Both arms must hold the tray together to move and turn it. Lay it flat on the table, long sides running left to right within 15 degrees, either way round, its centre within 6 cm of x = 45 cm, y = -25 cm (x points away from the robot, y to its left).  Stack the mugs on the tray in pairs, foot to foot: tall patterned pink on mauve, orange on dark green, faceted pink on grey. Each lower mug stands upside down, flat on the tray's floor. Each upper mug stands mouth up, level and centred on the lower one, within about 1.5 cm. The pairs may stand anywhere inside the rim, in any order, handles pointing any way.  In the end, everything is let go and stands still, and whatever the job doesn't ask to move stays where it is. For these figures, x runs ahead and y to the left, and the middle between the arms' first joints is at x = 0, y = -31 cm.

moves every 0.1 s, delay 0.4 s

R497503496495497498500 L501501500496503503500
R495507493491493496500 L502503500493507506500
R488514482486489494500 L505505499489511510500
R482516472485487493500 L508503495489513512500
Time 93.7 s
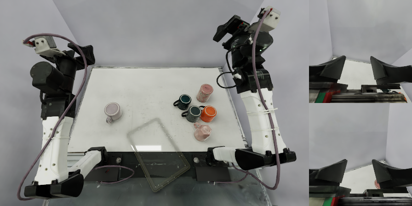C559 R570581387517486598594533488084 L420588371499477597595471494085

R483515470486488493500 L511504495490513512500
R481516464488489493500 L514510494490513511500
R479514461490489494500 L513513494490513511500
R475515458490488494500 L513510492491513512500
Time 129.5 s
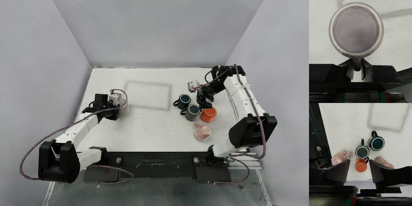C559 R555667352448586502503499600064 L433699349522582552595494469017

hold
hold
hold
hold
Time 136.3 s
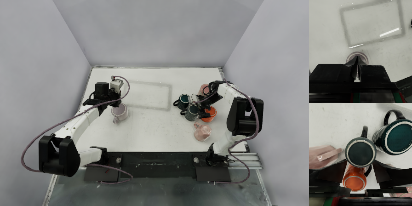C559 R563702355448585493489501599084 L440683367528568567593498464000

R494509503
R494508503
R494508502
R494508502
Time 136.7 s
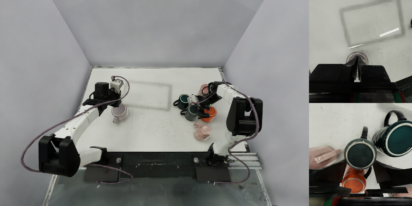C559 R563703356448585494488500599084 L440683367528568567593498464000

R495508502
R496506501
R498502501
hold
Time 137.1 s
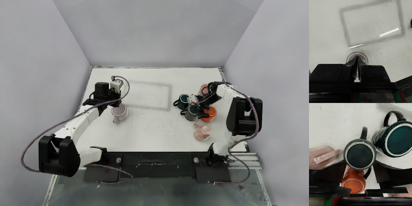C559 R562703356448585494488500599084 L440683367528568567593498463000

hold
hold
R499499500
R498499500
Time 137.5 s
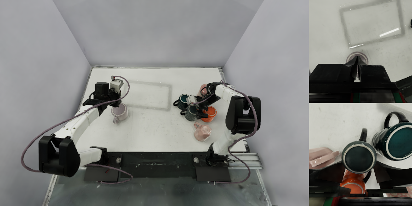C559 R561705356447584493488501599084 L440683367528568567593498463000

R498499500
R498499500
R499499500501500500480
R500499500501500500480
R500499501501500500482
R500499501501500500482
R500499501501500500482
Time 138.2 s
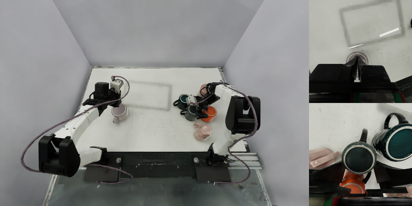C559 R561705356447584493488501599083 L440683367528568567593498463000

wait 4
R500497500
R500495500
R500492500
R500490500
R500486500
R500483500
R500480500
R500478500
R500479501
R500481503
R500483504
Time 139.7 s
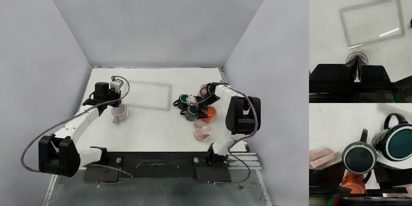C559 R560705356447584493488501599083 L440683367528568567593498463000

R500484504
R500484504
R500484504
R500486503
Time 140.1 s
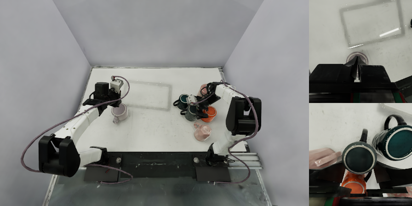C559 R560703355447584492488502599083 L440683367528568567593498463000

R500491500
R500497498
R500501498
hold
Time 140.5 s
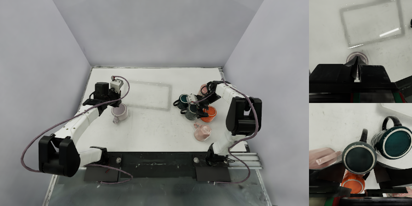C559 R560700357447584494488500599083 L440683367528568567593498463000

R500502501
R500502502
R500502502
R500502502
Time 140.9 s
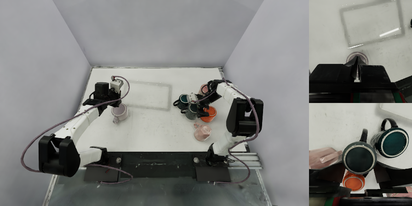C559 R560699356447584493488501599083 L440683367528568567593498463000

R500502502
R500502502
R500501502
R500502502
R500494501 L496490502497500496500
R500487501 L491480504493500492500
R500474501 L475468510489499486514
R500464497 L463468512484500482513
R498452489498504501490 L458475508480502479537
R495444481497508501490 L461480504478505478526
R489444472497512501490 L476487497479507478527
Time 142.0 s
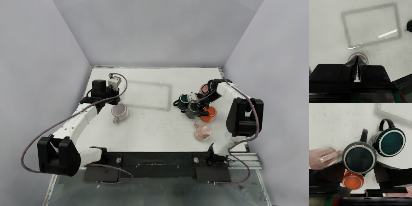C559 R561696358447585495488499599083 L436674371531566569594493466000

R484447466497514501490 L488490493481507479510
R482457465496514502490 L497495488483507481507
R476467468495516502490 L502497487485506482500
R470474472494519502490 L503498488487504482500
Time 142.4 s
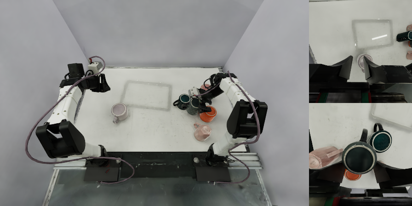C559 R560683358447585498492497600083 L418662380538567564592473472039

R468479477495519502490 L502500489488503484500
R464489489496520502490 L504503489490502487500
R464499503497521502490 L507505490492503491500
R466507514498521501490 L509507490493503493500
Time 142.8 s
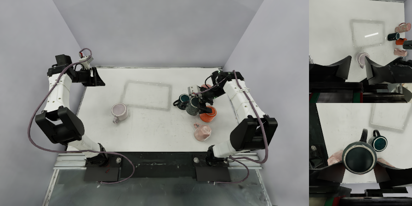C559 R553671349447585504503497600083 L414657381549566556587459473046

R468513527500520500490 L508506491494503494500
R471516537501520499490 L506506493495502495500
R474519542502518499490 L506506494496502495500
R475520548503517499490 L505507495496502496500
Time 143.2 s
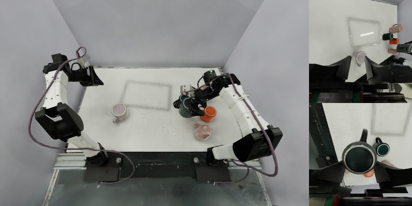C559 R540666344446584506515502599083 L414656380554565554584452475046

R475515553506516500490 L503505496497501497500
R476510554508515501490 L501504497
R475507558509514502490 L500502498
R476507559510513502490
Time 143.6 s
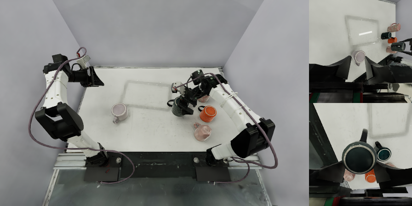C559 R532672349449585508527507596083 L415657379556565551582449475046

R478506557509512502490
R479508558509512501490
R479508559509511501490
R480507557510511501490
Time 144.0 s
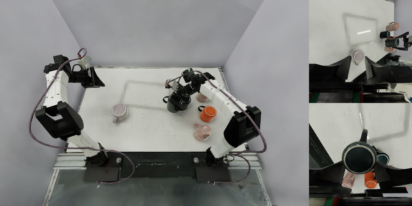C559 R525678360451586512537508593083 L416658379558565550581447475046

R481508558510511502490
R482509558510511502490
R483508557509511502490
R484509558510509501490
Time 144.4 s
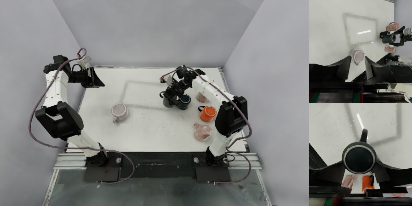C559 R519683372453587516544508589083 L415658379558565550581447475046

R484511558510508501490
R486509554510507501490
R488510549509505502490
R491509542509504502490
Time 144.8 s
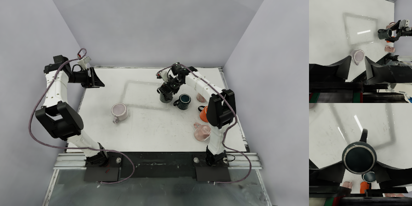C559 R515689383454587519550508586083 L416658378558565549581446476046

R494507538509504502490
R496502533509504502490
R498502529510504502490
R498501526510504502490
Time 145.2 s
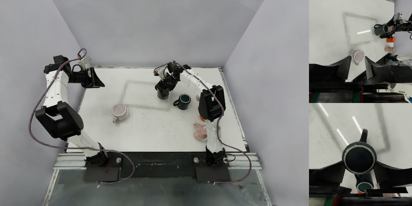C559 R511696393455587520552507585083 L416658378558565549581446476046

R499501524510504502490
R500504522509504501490
R502508520508504501490
R503512518507504500490
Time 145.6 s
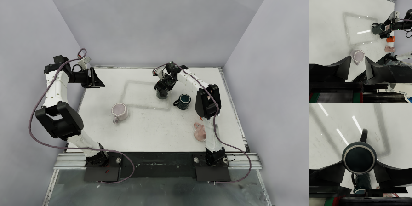C559 R510699396455587521552507585083 L416658378558565549581446476046

R503513516506504500490
R504511516506504500490
R503509517506504500490
R503506517507504500490
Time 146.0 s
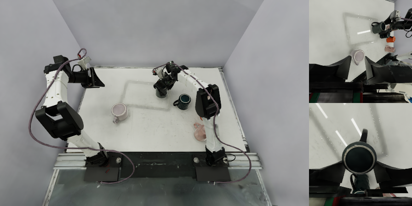C559 R509699397454586523552505585083 L416658378558565550581447476046

R503504517507504500490
R504503516507504500490
R504503516506504500490
R504503516506504500490
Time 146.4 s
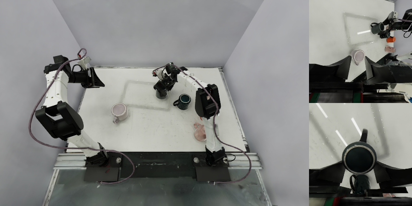C559 R509702397454586522552506585083 L416658379558565550581447476046

R503501515506503501490
R500500512505502501490
R500499510504501501490
R500497508503501501490
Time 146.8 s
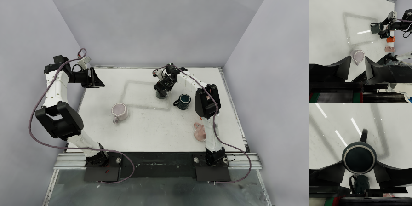C559 R509703398455586524553505585083 L416658379558565550581447476046

R500497505
R501498503
hold
hold
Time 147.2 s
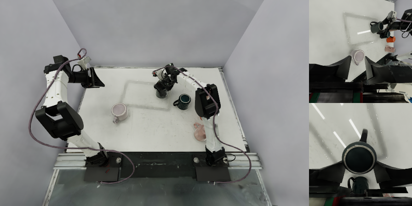C559 R509703400455585527554501584083 L416658379558565550581447476046

hold
hold
hold
hold
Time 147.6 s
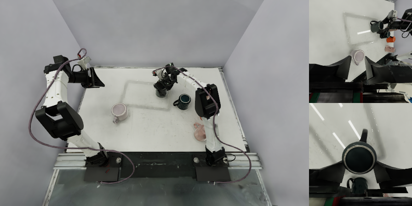C559 R509703401455584529555501584083 L416658379558565550581447476046

hold
R499501499
R499502499
R499503499
R499504499
R499504499500500500514
R499504499
R499504499
R500504497
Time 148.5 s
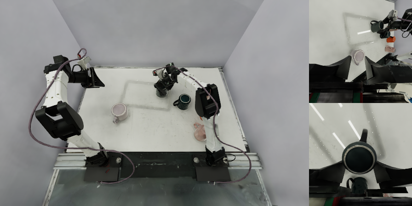C559 R510703401455584529555501584083 L415658378558565550581447476046

R500505496
R500505496
R503500495
R505495493
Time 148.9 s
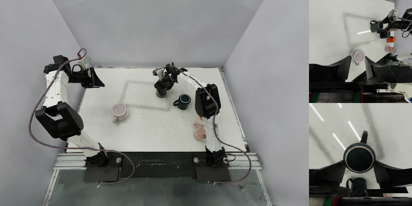C559 R509703402454584530555500584084 L415658378558565550581447476046

R508487491
R511478489
R515467487
R519458484
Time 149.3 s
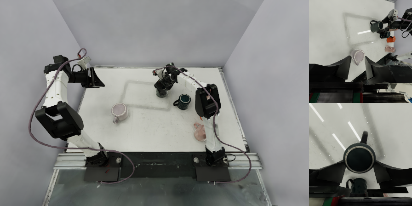C559 R509703402454584530555500584084 L415658378558565550581447476046

R518453480501498502500
R515453476502496505500
R501464465504494509500
R488475459506493512500
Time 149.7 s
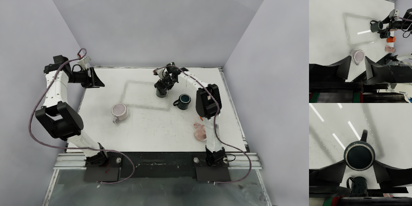C559 R511699401455584530556500583084 L415658378558565550581447476046

R479484459507493513500
R469488466509494514500
R459489471510494514500
R454491471510495514500
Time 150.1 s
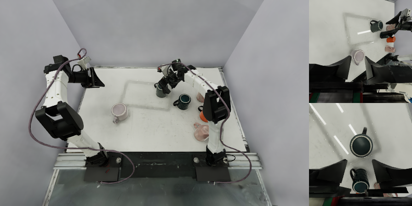C559 R515689393449580532555502584084 L415658378558565550581447476046

R465489480508497511500
R466489482508498511486
R466489482508498511486
R463494475507498511490
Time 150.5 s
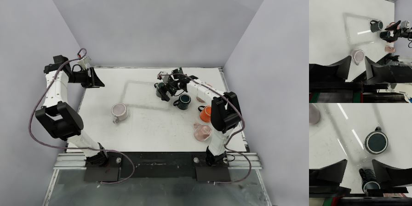C559 R507691381440573533550502586084 L415658378558565550581447476046

R469493479506498509500
R468493481506499509490
R469493484507501509490
R464495479508501509492
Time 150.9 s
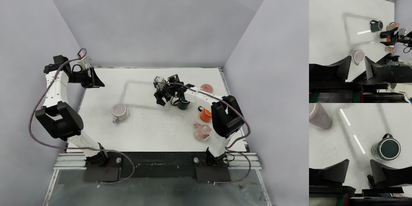C559 R499692374433566534548503588071 L415658378558565550581447476046

R470494482507500507500
R469493483507500508490
R469492486507501509490
R466496481507501510492
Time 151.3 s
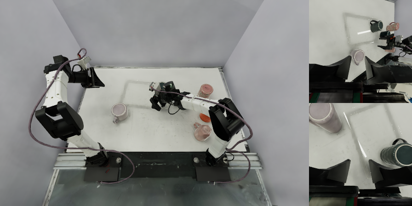C559 R490695366428561534546503589061 L415658378558565550581447476046

R471497484506501508500
R469499483506501508489
R469503485505502508489
R464509480505501508492
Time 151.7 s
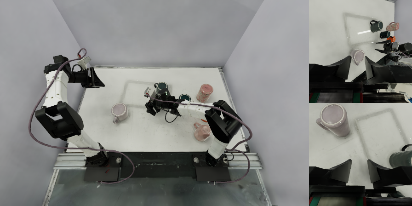C559 R481695359424554535544503590051 L415658378558565550581447476046

R472511483503501506500
R471511483503501506491
R470507486504502508491
R463507482505502510493
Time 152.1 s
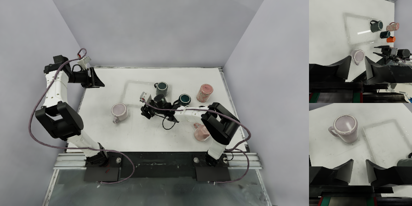C559 R471695353419546536541502591040 L415658378558565550581447476046

R471508484504501507500
R470508483504501508500
R469505486505501510500
R464506485506501511500
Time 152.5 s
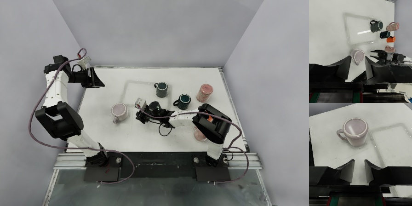C559 R462698346415540535539502592032 L415658378558565550581447476046

R471505488505501509500
R470498491505501510500
R470489498506501513500
R469488500506501514500
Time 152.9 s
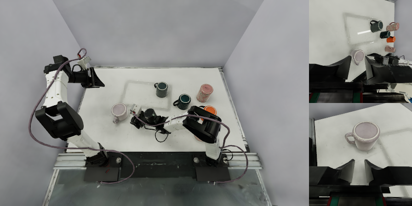C559 R454703340412533534537502593032 L415658378558565550581447476046

R471492497505501512500
R476493496504501509500
R479491499504501509500
R481490502505501509500
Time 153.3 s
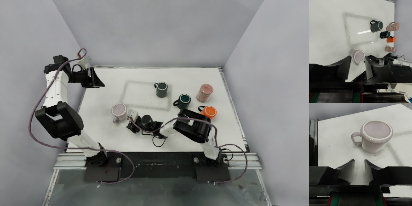C559 R448706336410526534535502593032 L415658378558565550581447476046

R482492504504501509500
R482496502504500509500
R482496501504500508500
R483495500504500508500
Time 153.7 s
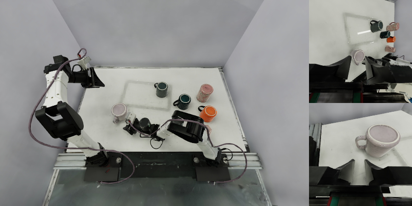C559 R443706335408520533534502594032 L415658378558565550581447476046

R486493499503500506500
R488491499502500505500
R490492499502500504500
R491493499502500504500
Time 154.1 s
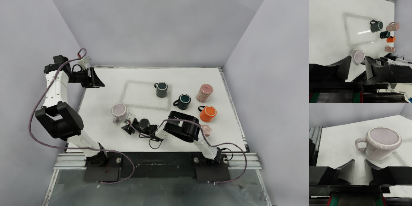C559 R441708336407515533534502594032 L415658378558565550581447476046

R491494499502500503500
R491495499
R493497499
R496499499
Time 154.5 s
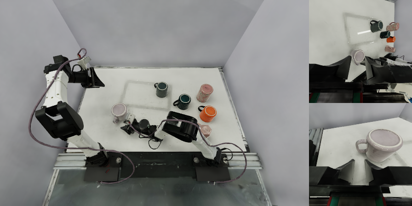C559 R440707335406512533534501594032 L415658378558565550581447476046

hold
R501502502
R501501502
R500500502
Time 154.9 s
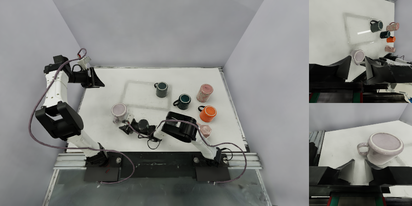C559 R437705335406510532533501595032 L415658378558565550581447476046

hold
hold
hold
hold
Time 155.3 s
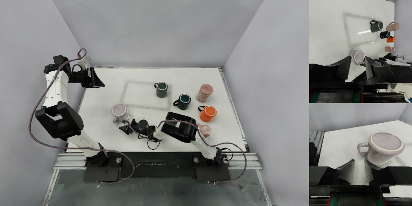C559 R438706335406510533533501594032 L415658378558565550581447476046

hold
R495502500
R490504500500502500500
R483505503
R481506503
R485507502
R488508502498501497500
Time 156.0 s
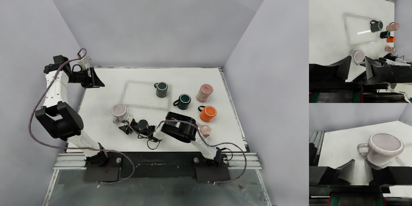C559 R436705336406509534534501594032 L415658378558565550581447476046

R491510502498500496500
R491511501498500496500
R494511499498500495500
R495511499498500495500
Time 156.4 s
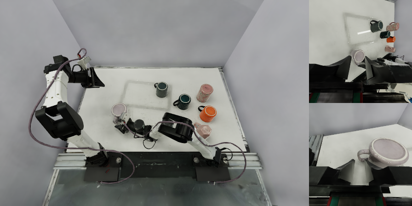C559 R430704337407505535535501594032 L415658378558565550581447476046

R494510499498500496500
R493509500498500496500
R493510499498499496500
R494511499498499496500
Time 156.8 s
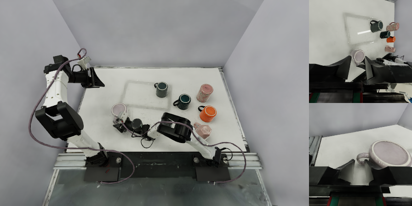C559 R428705338407506536536501593032 L415658378558565550581447476046

R496510498498499496500
R498510497498499496500
R500508496498499497500
R500507496498499497500
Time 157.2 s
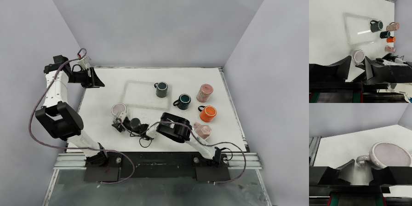C559 R425705339407506536536501593032 L415658378558565550581447476046

R500507496498499497500
R500507496499499497500
R500506496499499497500
R500504497
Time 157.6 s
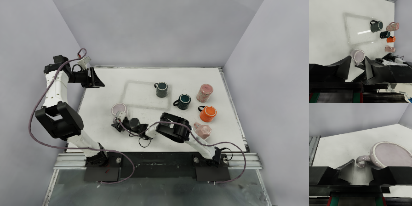C559 R425705340407507536536501593032 L415658378558565550581447476046

R500502498
hold
hold
R500498500
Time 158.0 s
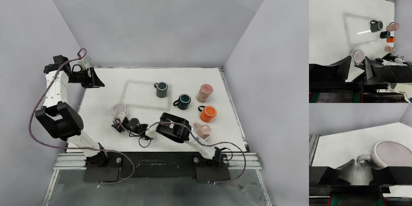C559 R425707339407510535536501593032 L415658378558565550581447476046

R500498500
R500498500
R500498501
R500498501
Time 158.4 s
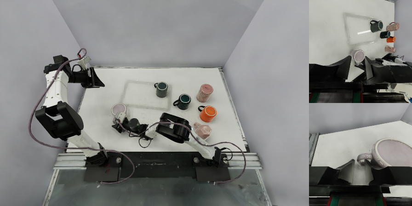C559 R425708339407511535535501593032 L415658378558565550581447476046

R500498501
R500498501
R500496500
R499494499
R499494499500500501468
R499494499500500501468
R499494499500500501480
R501500498497500499488
R501500498497500499488
R501500498497500499488
R501501498
